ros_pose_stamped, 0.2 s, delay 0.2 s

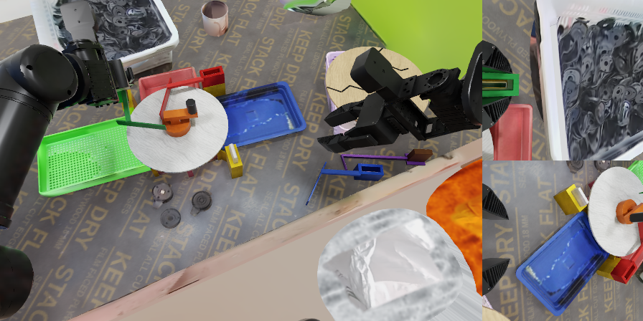R 426 -259 147, 42 41 -81, 72 -69 2, 45. L 722 120 117, 59 -4 -81, -6 -100 0, 26. Camera 169 21 705, 41 -15 -90, -34 -94 0
right_pose: {position: {x: 0.4261, y: -0.2590, z: 0.1466}, orientation: {x: -0.873, y: -0.376, z: -0.289, w: 0.113}}
right_gripper: {position: 0.0450}
left_pose: {position: {x: 0.7217, y: 0.1202, z: 0.1174}, orientation: {x: 0.950, y: -0.031, z: 0.311, w: 0.009}}
left_gripper: {position: 0.0259}

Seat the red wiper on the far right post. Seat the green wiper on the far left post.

right_pose: {position: {x: 0.3642, y: -0.3424, z: 0.1041}, orientation: {x: -0.830, y: -0.477, z: -0.253, w: 0.141}}
right_gripper: {position: 0.0446}
left_pose: {position: {x: 0.7235, y: 0.1160, z: 0.1242}, orientation: {x: 0.948, y: -0.031, z: 0.316, w: 0.014}}
left_gripper: {position: 0.0000}
